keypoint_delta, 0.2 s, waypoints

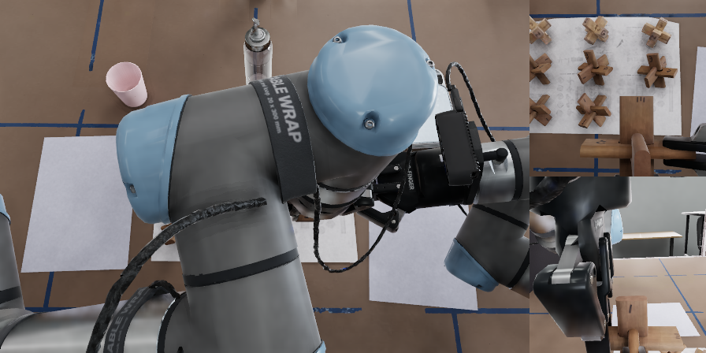R 94 516 169, -95 31 -2, 0 5 100, 10. L 60 511 137, -2 100 3, 100 2 0, 28. Camera 809, 1 94 34, 100 -1 0

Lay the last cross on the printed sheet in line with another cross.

R500500500501501510501500490 L500500500472500500528501500
